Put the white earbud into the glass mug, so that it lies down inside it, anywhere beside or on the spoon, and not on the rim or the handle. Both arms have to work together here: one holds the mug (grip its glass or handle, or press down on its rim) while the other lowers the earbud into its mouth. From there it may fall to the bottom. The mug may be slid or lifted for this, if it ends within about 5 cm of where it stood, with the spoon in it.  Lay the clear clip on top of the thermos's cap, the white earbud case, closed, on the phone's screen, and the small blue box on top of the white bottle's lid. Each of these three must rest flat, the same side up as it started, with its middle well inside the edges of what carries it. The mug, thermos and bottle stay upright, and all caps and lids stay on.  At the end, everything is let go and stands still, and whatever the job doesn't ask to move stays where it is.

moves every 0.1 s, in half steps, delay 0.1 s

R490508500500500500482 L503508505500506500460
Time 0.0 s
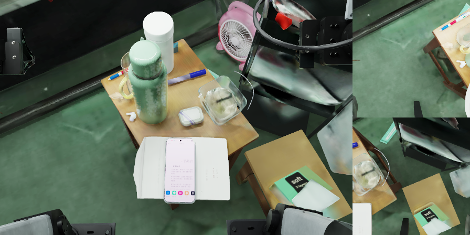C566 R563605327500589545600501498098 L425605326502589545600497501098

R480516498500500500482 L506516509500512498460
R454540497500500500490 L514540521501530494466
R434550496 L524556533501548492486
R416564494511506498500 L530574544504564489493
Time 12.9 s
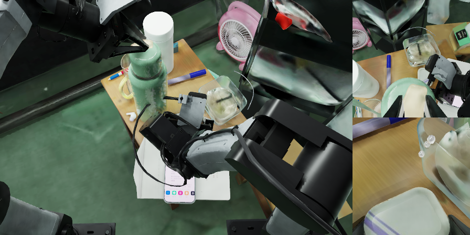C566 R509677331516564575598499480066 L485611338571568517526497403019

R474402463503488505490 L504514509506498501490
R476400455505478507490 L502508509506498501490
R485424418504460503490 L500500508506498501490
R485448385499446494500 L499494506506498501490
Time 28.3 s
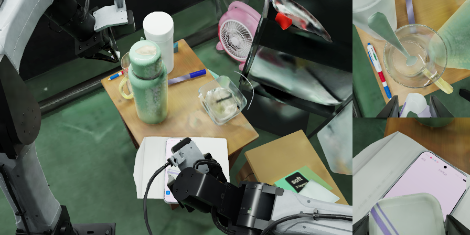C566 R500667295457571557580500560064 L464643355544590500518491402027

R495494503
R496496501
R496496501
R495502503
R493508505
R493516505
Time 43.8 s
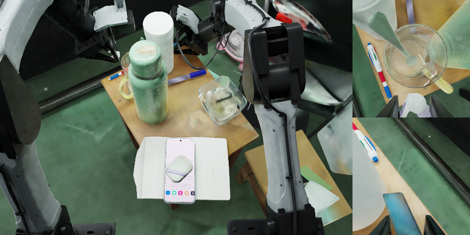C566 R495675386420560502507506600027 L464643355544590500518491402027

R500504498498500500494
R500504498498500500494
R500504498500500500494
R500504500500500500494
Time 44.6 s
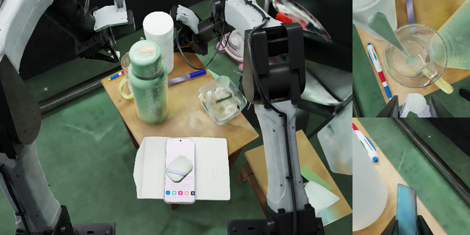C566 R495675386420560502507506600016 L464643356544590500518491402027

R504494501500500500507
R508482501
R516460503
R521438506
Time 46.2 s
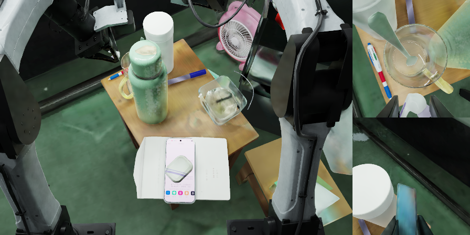C566 R502625381422557523530502595015 L464643356544590500518491402027

R446450441503520494500
R454470453505522493500
R475498483509524496500
R489518506511524496500
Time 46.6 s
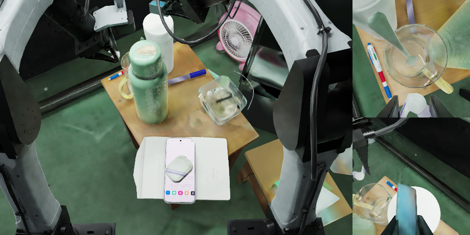C566 R491622370423560523533506594015 L464643356544590500518491402027

R502516523515520497500
R505504529519516497500
R505482525520512500500
R506474521520508500500
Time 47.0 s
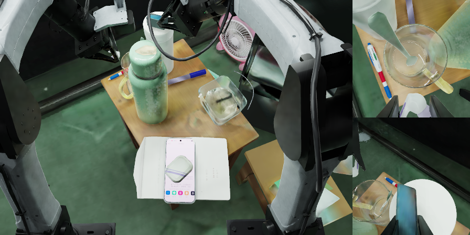C566 R490630369426562526538507592015 L464643356544590500518491402027

R507470518518508499500
R508470514516506499500
R508472512514506499500
R508472510514506499500
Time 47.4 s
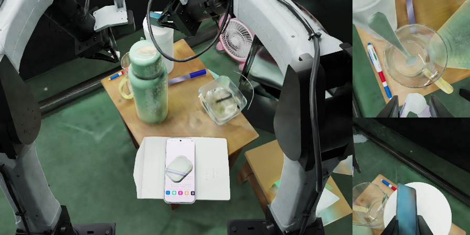C566 R490629370426561528539505592015 L464643356544590500518491402027

R508472510514506499500
R508472510514506499500
R508472510514506499500
R508472510514506499500
R507474507513506498500
R505476505510504500500
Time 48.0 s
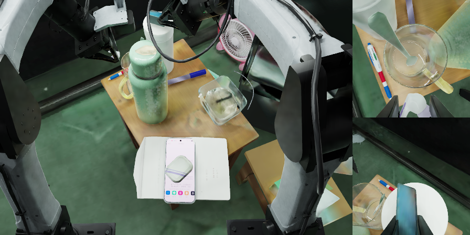C566 R490628371427561530540503592015 L464643356544590500518491402027

R503486505506502501500
R502498502
hold
hold
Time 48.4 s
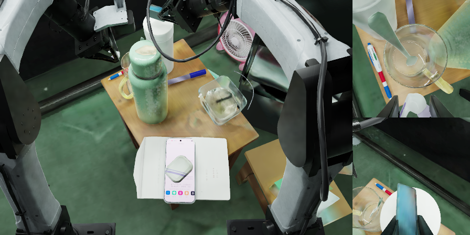C566 R490626371427559533541499591015 L464643356544590500518491402027

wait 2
R500508502
R495516503
R491524504
R489528506
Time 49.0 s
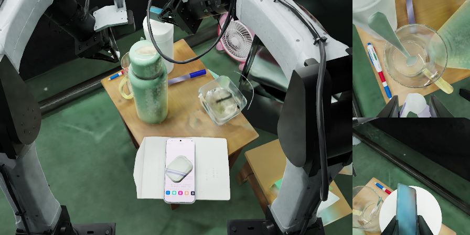C566 R490627371427559533541500591015 L464643356544590500518491402027

R489526506
R491524506
R495520507
R495516507
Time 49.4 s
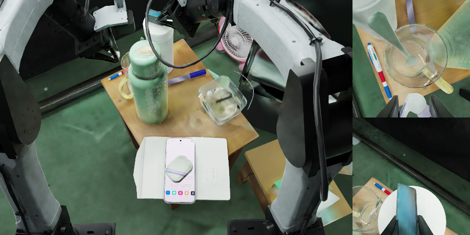C566 R489629372426559534541499591015 L464643356544590500518491402027

R495516505498500498539
R495516503496500497539
R497516504496500497523
R497516504
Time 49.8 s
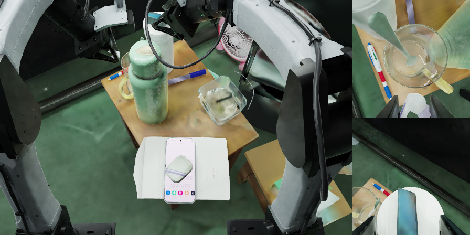C566 R489629372427559534541498591054 L464643356544590500518491402027

R497516504
R497516504
R497516504
R497516504
R500504502
R504490499
R513460494
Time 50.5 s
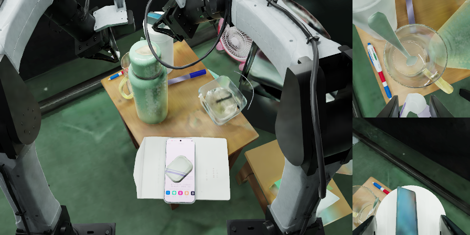C566 R489631372427560533541499591054 L464643356544590500518491402027

R522436492
R527432487503498507495
R528436479504496511495
R535454464506490523494
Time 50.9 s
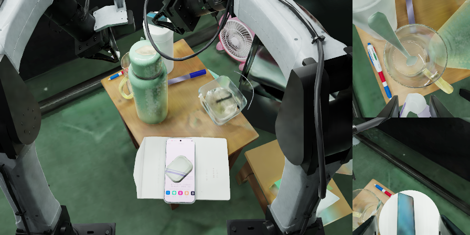C566 R490625372427560533542500591051 L464643356544590500518491402027

R538462450512484533494
R534492435514476543494
R527508432521470551494
R506526436526464556494
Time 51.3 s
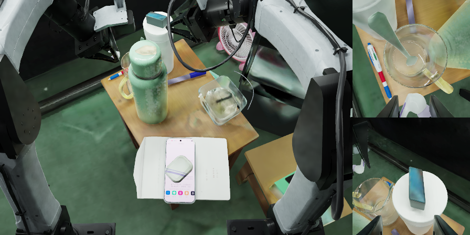C566 R497628365419551530539507592043 L464643356544590500518491402027

R491532441532460557494
R469518458535460553494
R456512472536460549494
R451502489530468538494
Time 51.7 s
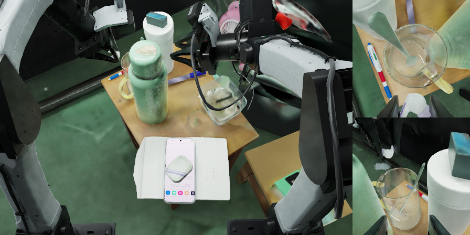C566 R496639356406528520523508597034 L464643356544590500518491402027

R447494490523474529494
R445480492519482520494
R446480494514488513494
R458490496507494507494
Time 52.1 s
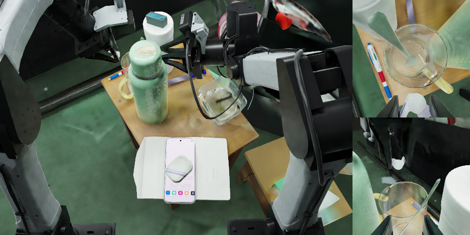C566 R488641356402515512512501599026 L464643356544590500518491402027

R467498500503498505494
R483498505502500502494
R493498507502502502494
R499498508502502500494
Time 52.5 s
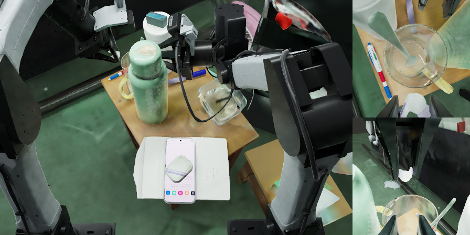C566 R483641355401513509509501600016 L464643356544590500518491402027

R501498506502502500494
R501498506502502500495
R501498506502502500495
R501498506502502500495
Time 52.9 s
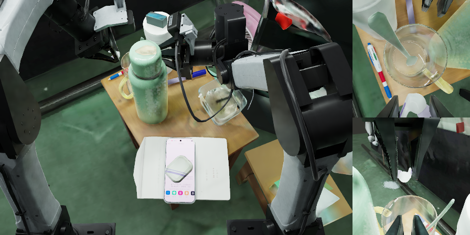C566 R483640355401512509510500600009 L464643356544590500518491402027

R501498504502502500495
R501498504
R499498504
hold
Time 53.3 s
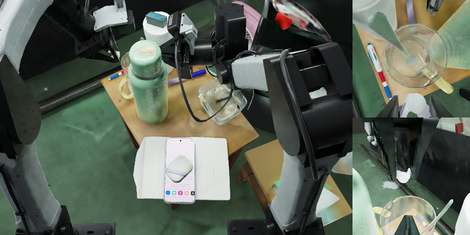C566 R483640355401512510510500599000 L464643356544590500518491402027

hold
R495506503
R489512504
R487518504
R485522503
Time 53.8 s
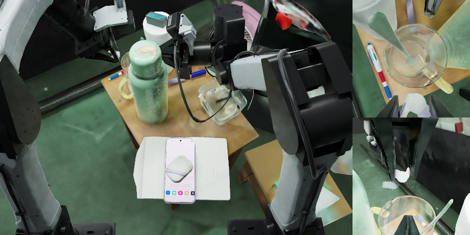C566 R482641355401512510510500599000 L464643356544590500518491402027

R491520504
R495518503
R500518502 L514500501
R500520500 L526500501500502500500
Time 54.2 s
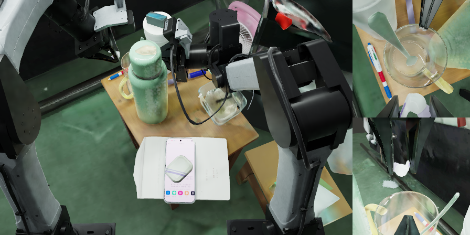C566 R480645356401512510510500599000 L464643356544590500518491402027

R500524498 L542506502500506502500
R501528496 L554510504500506502500
R503530494 L550522507
R503528493 L533530510
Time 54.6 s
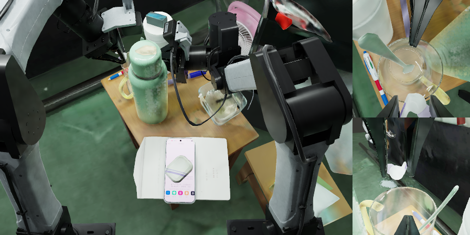C566 R480647357401512511510498599000 L469644355544590498515490402027

R504528491 L519536510
R504528491492500499500 L509544506
R504528491490500498500 L509542504
R504528491490500498500 L511534504
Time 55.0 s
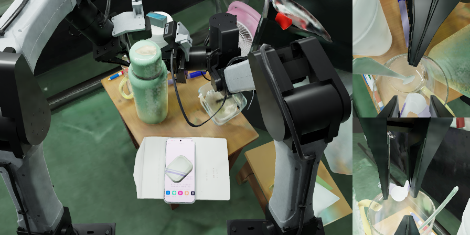C566 R480647357401510511510495599000 L472648355544590498515491402027

R504528489489500496500 L509530504
R504528489489500496500 L510530502
R504528489489500496500 L510524502
R504528489489500496500 L508518501
